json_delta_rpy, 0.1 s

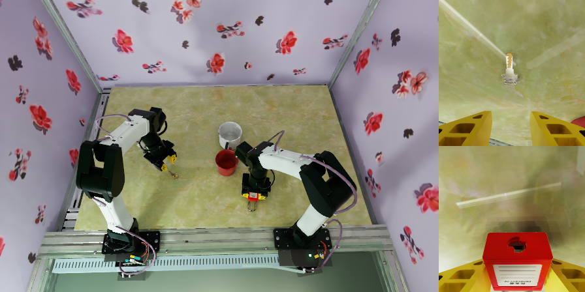R 157 -140 23, -25 5 -97, -17 -99 -1, 38. L 271 185 74, -23 -25 -94, 76 -65 -1, 30. Camera -162 -8 947, 51 -1 -86, -2 -100 0

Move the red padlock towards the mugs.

{"right": {"grip": 0.00}}
